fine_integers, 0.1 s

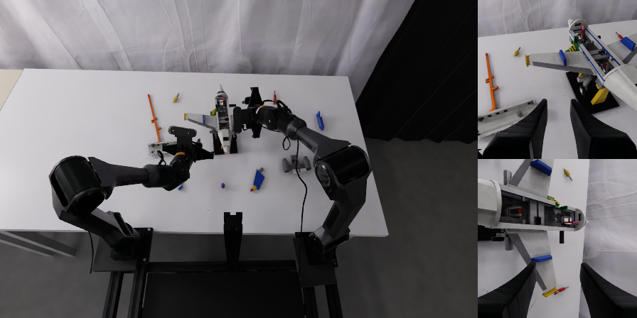R 424 -60 176, 65 38 -66, 69 7 72, 53. L 315 116 139, 85 -9 -53, -13 -99 -5, 27. Camera -191 -29 918, 49 -1 -87, 2 -100 2
42397,-6019,17621,16158,20605,11019,5252,31472,11562,13946,27169,-2189,15176,2698

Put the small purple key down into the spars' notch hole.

42386,-6025,17626,16157,20607,11015,5240,29143,9896,12521,26291,-5167,14025,2846
